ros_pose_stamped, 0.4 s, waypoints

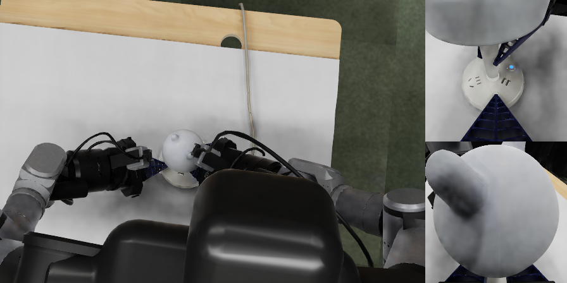R 268 109 109, 22 84 -49, 97 -26 0, 22. L 248 151 64, 24 -80 -55, -96 -29 0, 0. Camera 50 21 1586, 17 2 -99, 12 -99 0
right_pose: {position: {x: 0.2684, y: 0.1090, z: 0.1092}, orientation: {x: -0.685, y: -0.526, z: -0.398, w: 0.308}}
right_gripper: {position: 0.0223}
left_pose: {position: {x: 0.2478, y: 0.1512, z: 0.0638}, orientation: {x: 0.709, y: -0.523, z: 0.379, w: 0.282}}
left_gripper: {position: 0.0000}

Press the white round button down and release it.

right_pose: {position: {x: 0.2685, y: 0.1090, z: 0.1092}, orientation: {x: -0.685, y: -0.526, z: -0.399, w: 0.308}}
right_gripper: {position: 0.0000}
left_pose: {position: {x: 0.2491, y: 0.1514, z: 0.0593}, orientation: {x: 0.708, y: -0.524, z: 0.380, w: 0.282}}
